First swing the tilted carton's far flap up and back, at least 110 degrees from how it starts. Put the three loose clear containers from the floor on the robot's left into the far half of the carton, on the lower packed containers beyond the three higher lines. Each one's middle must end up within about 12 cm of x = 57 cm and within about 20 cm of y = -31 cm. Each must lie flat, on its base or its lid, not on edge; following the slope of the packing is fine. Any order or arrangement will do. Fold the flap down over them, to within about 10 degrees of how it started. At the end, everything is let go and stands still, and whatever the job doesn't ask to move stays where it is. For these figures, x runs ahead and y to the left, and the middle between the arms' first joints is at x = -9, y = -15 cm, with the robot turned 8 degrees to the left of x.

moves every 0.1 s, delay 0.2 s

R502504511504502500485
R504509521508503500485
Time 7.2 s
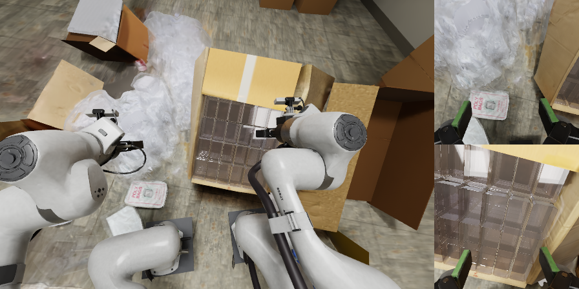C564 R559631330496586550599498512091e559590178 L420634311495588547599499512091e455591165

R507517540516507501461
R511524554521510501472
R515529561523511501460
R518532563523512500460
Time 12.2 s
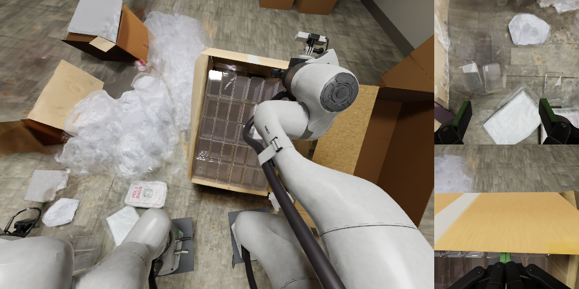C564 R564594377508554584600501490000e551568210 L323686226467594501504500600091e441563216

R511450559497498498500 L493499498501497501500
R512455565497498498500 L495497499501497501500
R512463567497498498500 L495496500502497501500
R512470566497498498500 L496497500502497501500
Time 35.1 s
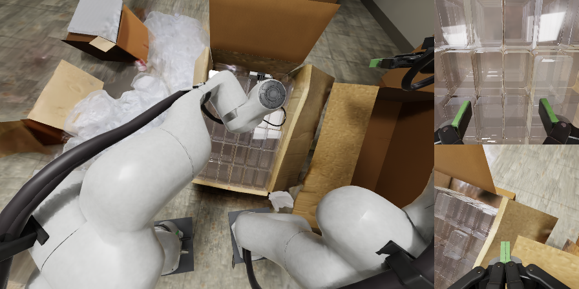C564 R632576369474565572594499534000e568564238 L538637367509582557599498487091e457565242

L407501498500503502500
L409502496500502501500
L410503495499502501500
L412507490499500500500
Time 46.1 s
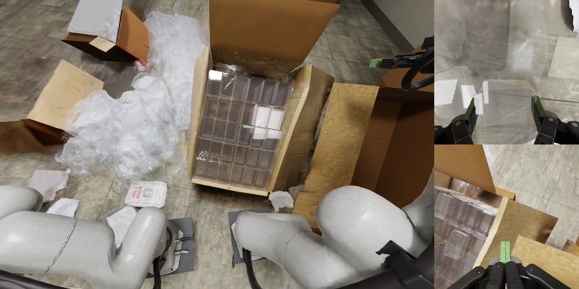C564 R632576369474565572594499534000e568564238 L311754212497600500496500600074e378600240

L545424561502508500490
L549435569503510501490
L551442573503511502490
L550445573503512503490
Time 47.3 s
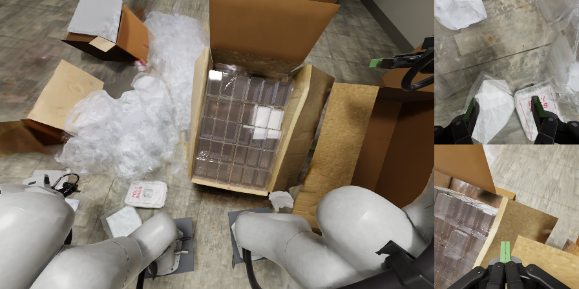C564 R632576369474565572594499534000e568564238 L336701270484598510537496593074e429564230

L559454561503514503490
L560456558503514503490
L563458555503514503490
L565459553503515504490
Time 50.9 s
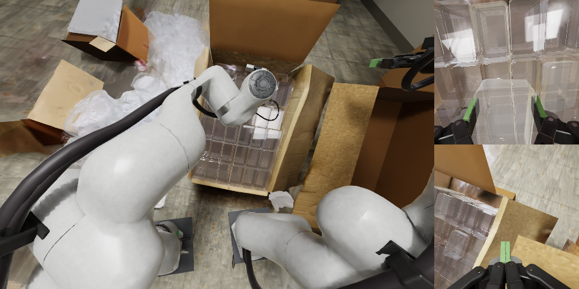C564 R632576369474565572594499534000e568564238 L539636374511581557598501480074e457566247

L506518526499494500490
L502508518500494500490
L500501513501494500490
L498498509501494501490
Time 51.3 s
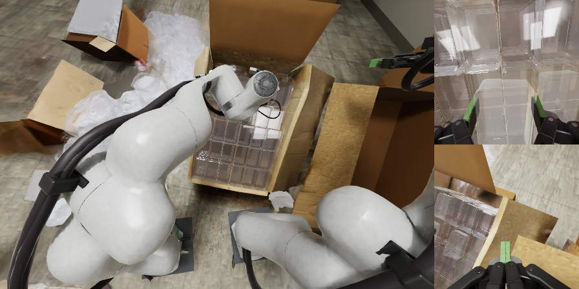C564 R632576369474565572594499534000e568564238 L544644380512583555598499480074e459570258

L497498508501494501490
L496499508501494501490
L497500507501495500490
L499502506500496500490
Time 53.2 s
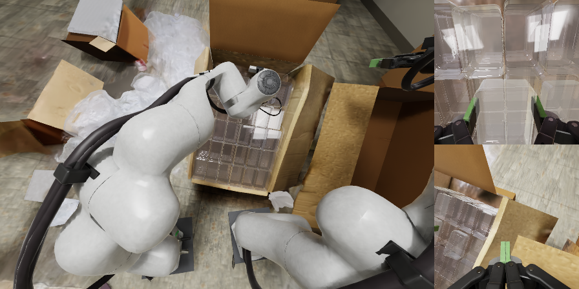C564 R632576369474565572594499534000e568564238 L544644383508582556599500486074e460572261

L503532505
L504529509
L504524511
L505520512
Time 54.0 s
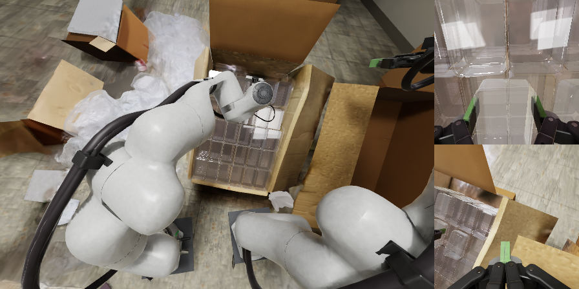C564 R632576369474565572594499534000e568564238 L543658385506583555599502486074e461575266

L506500504
L506501504
L505502503
L503502503
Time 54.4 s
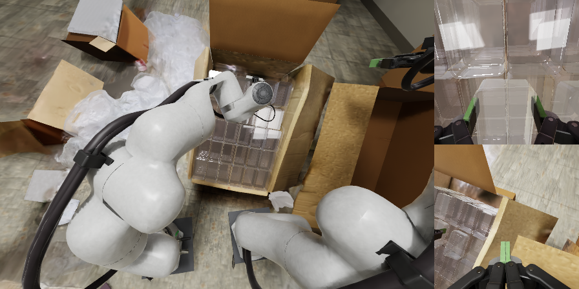C564 R632576369474565572594499534000e568564238 L544658386507583556599501486074e461575267

L502501502
hold
hold
hold
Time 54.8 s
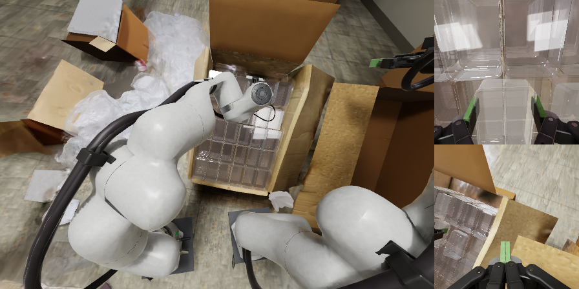C564 R632576369474565572594499534000e568564238 L545658387509582556599500485074e462576267

hold
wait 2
L499500500500500501517
L499500500500500501517
L499500499500500500517
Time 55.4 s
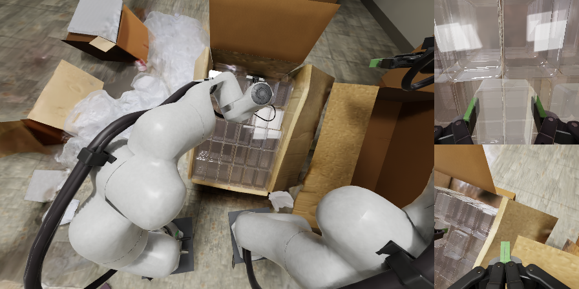C564 R632576369474565572594499534000e568564238 L545658387509582556599499485074e462576268

L499500499500499500510
hold
hold
hold
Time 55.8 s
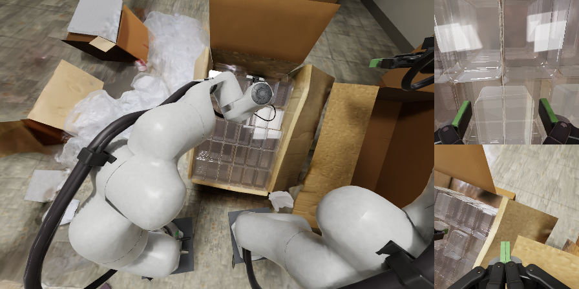C564 R632576369474565572594499534000e568564238 L545658387509582556599499485091e462576267

hold
L498501499
L498500499
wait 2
L498489491
L497478483
L492457468
L488442454
L465440449
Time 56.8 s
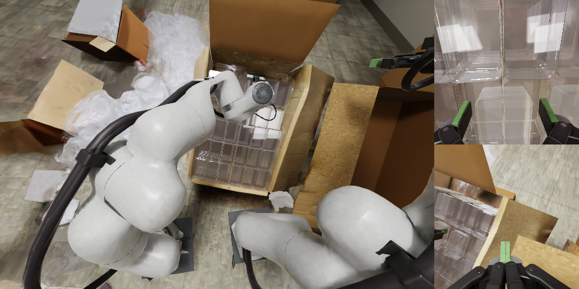C564 R632576369474565572594499534000e568564238 L545655386509581557599499486091e461575265

L443446450498502503500
L418468463498502503500
L403488475499502503500
L399502483499502502500
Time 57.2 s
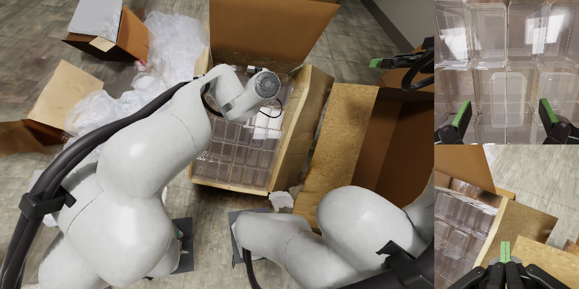C564 R632576369474565572594499534000e568564238 L539637376510581557599498487091e458568250

L401508488
L404509488500502500500
L407508486
L410508481501500500500
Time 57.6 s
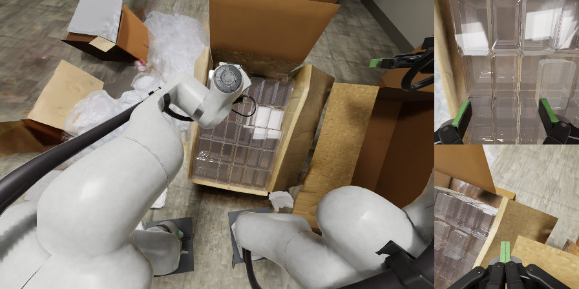C564 R632576369474565572594499534000e568564238 L510635373507583556599499488091e453563234

L412509478500498500500
L414512472500495499500
L416513469499494498500
L418516464499491498500
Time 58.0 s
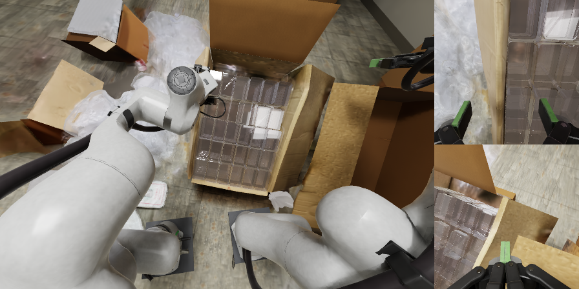C564 R632576369474565572594499534000e568564238 L481638370505584555600499493091e449563224

L420518460499490498500
L423521455498487498500
L425522452498485497500
L426523450497484497500
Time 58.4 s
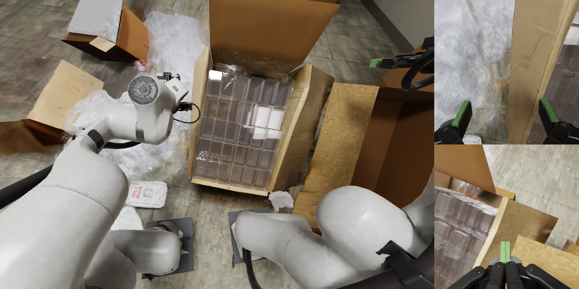C564 R632576369474565572594499534000e568564238 L455643361500585552600497505091e446564214

L427523449497483497500
L427523449496482497500
L427523449495481497500
L427523449495480497500
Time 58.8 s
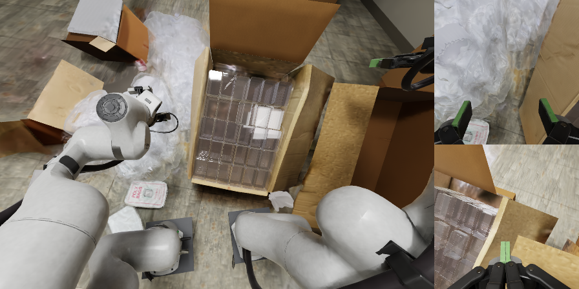C564 R632576369474565572594499534000e568564238 L432650348493587548597495524091e447565204

L427523450495480497500
L426523450495480498500
L426523451494480498500
L427524450494480498500
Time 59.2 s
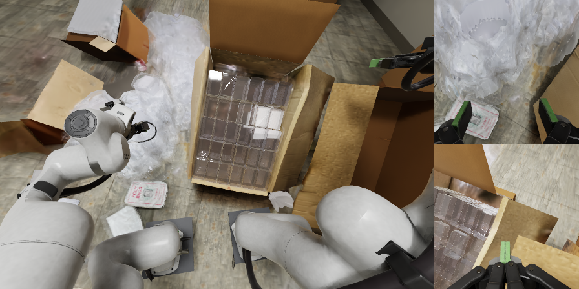C564 R632576369474565572594499534000e568564238 L409657334488590542590492544091e450567199

L428525450494480498500
L430528448494480498500
L431530447494480497500
L433532446494480497500
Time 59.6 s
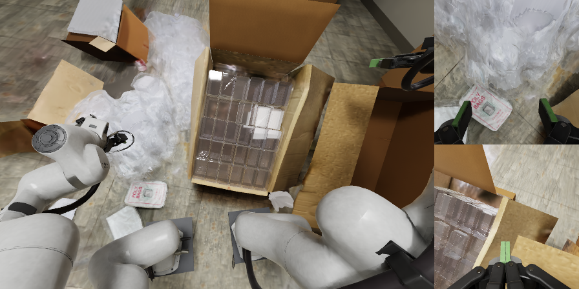C564 R632576369474565572594499534000e568564238 L387664319483592534578492562091e453567200

L434534445494481497500
L437535443495481497500
L438536442495481498500
L441537440496482498500
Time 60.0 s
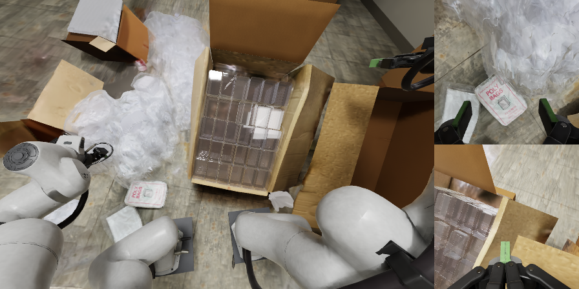C564 R632576369474565572594499534000e568564238 L369674301481595524563493578091e452566205

L442538439496483497500
L445540436496483497500
L447541434495485497500
L450542431495486497500
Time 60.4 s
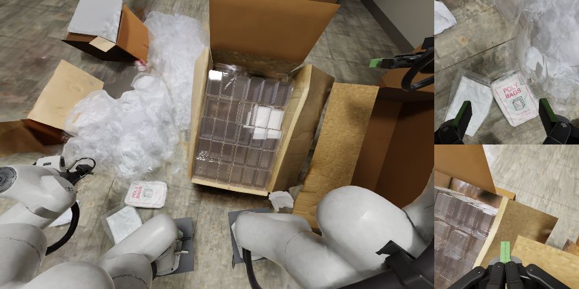C564 R632576369474565572594499534000e568564238 L354685282482597517544492589091e447564211

L453543430495486497500
L457544428496487496500
L460545427497487496500
L463546425497487496500
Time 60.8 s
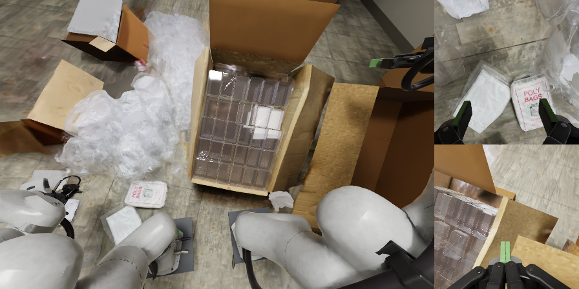C564 R632576369474565572594499534000e568564238 L343697261485598510527494596091e437563218

L465547423496488496500
L466548421496488497500
L467549420495489496500
L468551419495489496500
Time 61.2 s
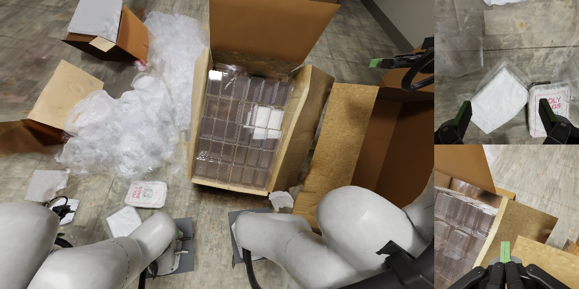C564 R632576369474565572594499534000e568564238 L336709239490599508510493599091e424565228

L468552420495489495500
L470554423496489494500
L471555425498489494500
L473557432499490494500
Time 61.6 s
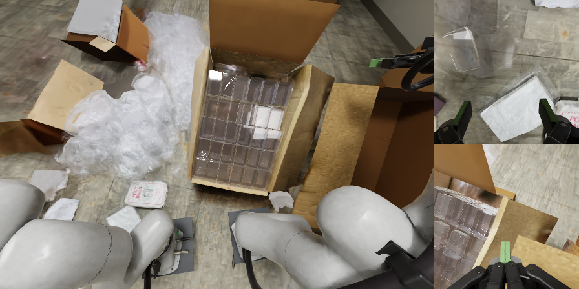C564 R632576369474565572594499534000e568564238 L329722215493600502494497600091e407573236

L474559438501491494500
L479561459502495496500
L484563478502498498500
L489555495
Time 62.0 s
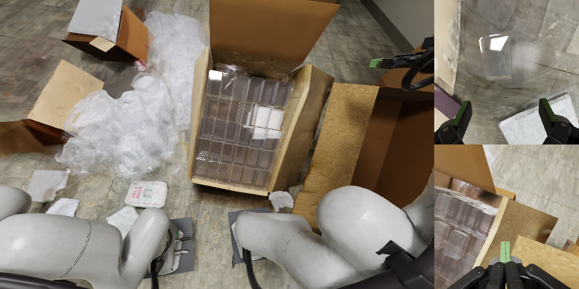C564 R632576369474565572594499534000e568564238 L324735193499600498480502598091e390585236

L491546502503502500500
L492530503502502501500
L492518501502502502500
L493510501502502503500
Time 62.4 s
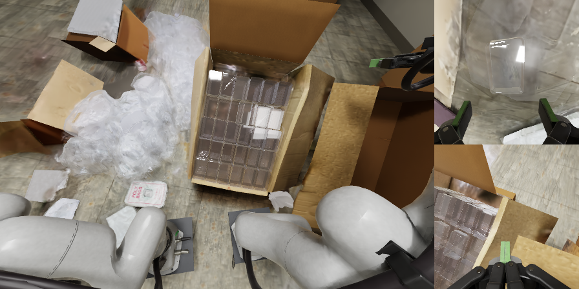C564 R632576369474565572594499534000e568564238 L322749189502600499477502597091e380595234

L495506501502502503500
L496506501502502502500
L497506502502503502500
L498505501502503502500
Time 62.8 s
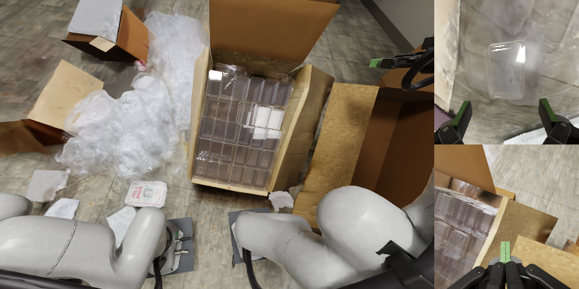C564 R632576369474564572594499534000e568564238 L321751189502600498477502597091e378598234

L499504500
L499503500
hold
hold
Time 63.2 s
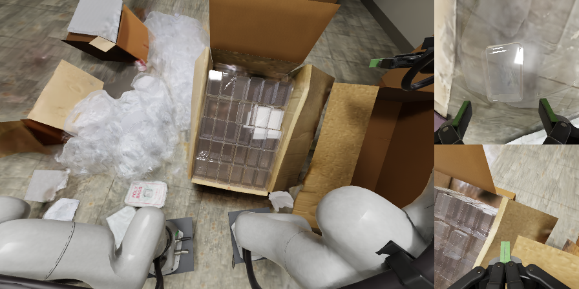C564 R632576369474564572594499534000e568564238 L321752189500600500479500598091e378598232

hold
hold
hold
hold
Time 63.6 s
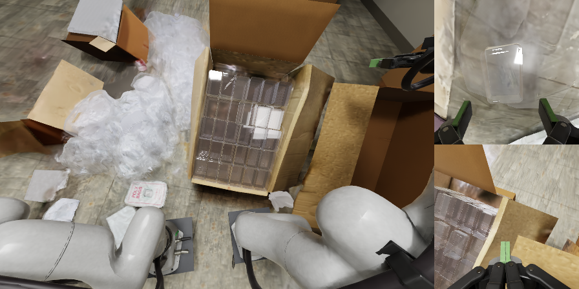C564 R632576369474564572594499534000e568564238 L320753189500600500480500598091e377599232

L499510499
L498520497
L497529497
L496534496
L496534496
L495532496
L496529497
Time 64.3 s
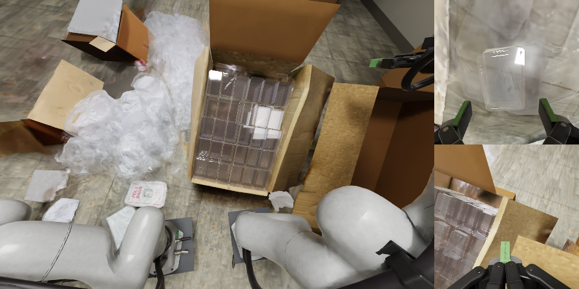C564 R632576369474564572594499534000e568564238 L320759189500600500480500598091e374604231

L496528498
L496524498
L496521499
L497513499
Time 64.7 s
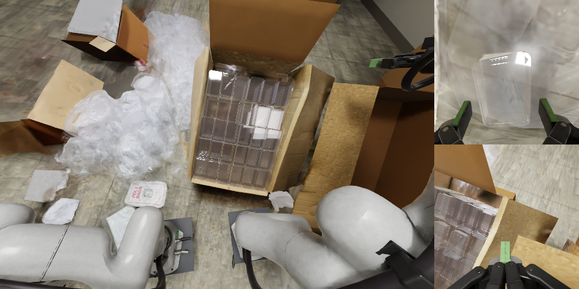C564 R632576369474564572594499534000e568564238 L320768188500600500480500598091e370610229

L497507499
L497503499
L498500499
hold
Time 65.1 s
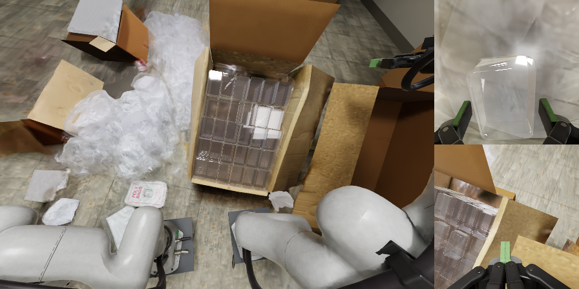C564 R632576369474564572594499534000e568564238 L320772188500600500480500598091e369614228

hold
hold
hold
L500499501500500500460
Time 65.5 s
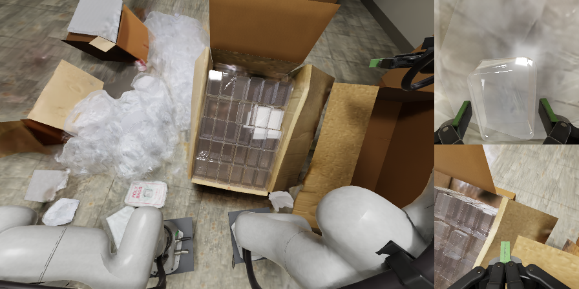C564 R632576369474564572594499534000e568564238 L319773188500600500480500598091e369614228

L500499501500500500460
L500499501500500500460
L500499501500500500460
L500499501500500500460
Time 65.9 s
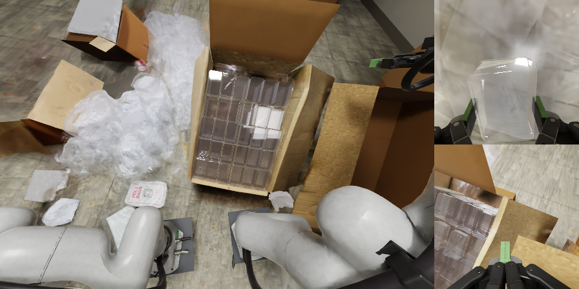C564 R632576369474564572594499534000e568564238 L319773188500600500480500598075e369614228

L500499501500500500460
L500499501500500500460
hold
hold
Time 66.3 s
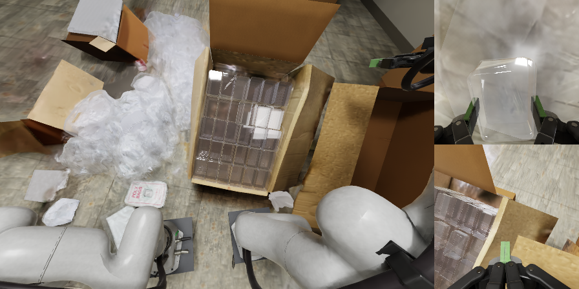C564 R632576369474564572594499534000e568564238 L319773188500600500480500598073e369614228

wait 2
L500486500
L500472500
L501447500
L505426500
L512410508
L517403516501501497490
L525407534502503498490
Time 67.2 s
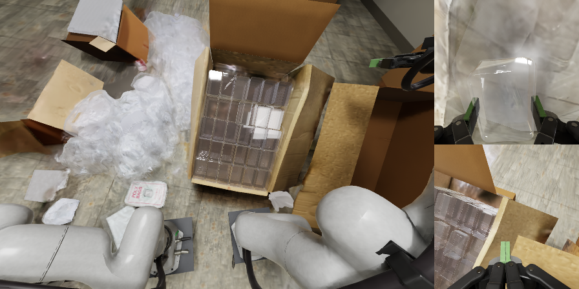C564 R632576369474564572594499534000e568564238 L315761187497600499481500598073e373606230

L531415548503505499490
L537429564503508500490
L540440573503510501490
L541447578503512502490
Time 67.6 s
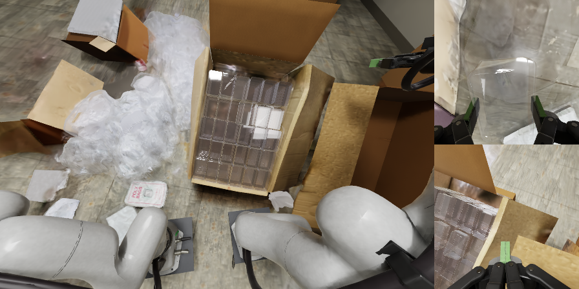C564 R632576369474564572594499534000e568564238 L316735195495600500487500599073e387588235

L540451578502512503490
L537451576502512504490
L535452575502512505490
L534452575503512506490
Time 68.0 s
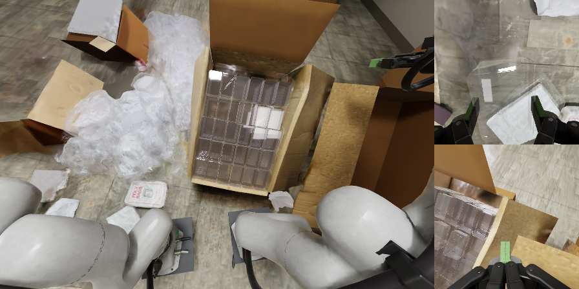C564 R632576369474564572594499534000e568564238 L323720218493600502502498600073e405574237

L533452575503512506490
L534453574504512506490
L535453573505512506490
L539455573505513505490
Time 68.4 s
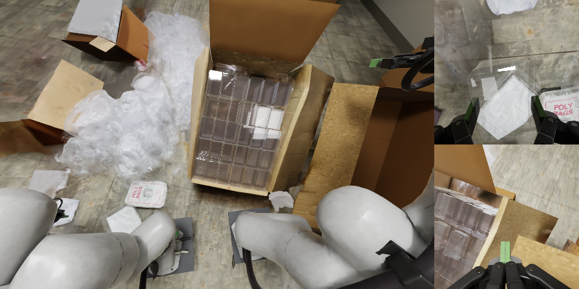C564 R632576369474564572594499534000e568564238 L330707242488599504518498598073e422566231

L542456572504513504490
L546458569503514504490
L547459567503514504490
L551460563503514504490
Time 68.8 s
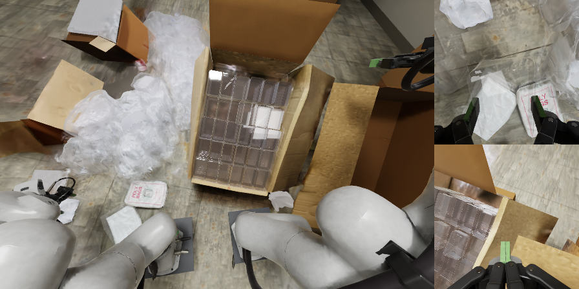C564 R632576369474564572594499534000e568564238 L338695265482598511534496594073e435563221

L553462561503514503490
L557463558503515503490
L559464556502515503490
L563466553502516503490
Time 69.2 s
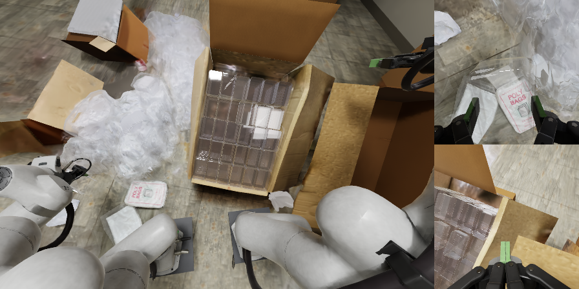C564 R632576369474564572594499534000e568564238 L351683287479596519551494586073e445564213

L565467551503516503490
L568470549503516502490
L570471547504516502490
L573473544504516501490
